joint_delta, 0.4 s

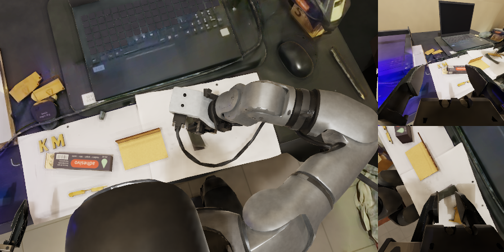R joints -55 -70 43 -34 80 64 4, 227 -93 71, 19 44 -88, 89 -46 -3, 31. L joints 18 20 75 -40 -22 46 -80, 161 277 148, 88 -38 -28, -38 -92 4, 80. Camera 72 -39 736, 21 -7 -97, -28 -96 0

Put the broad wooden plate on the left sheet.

R555429488539426424585501
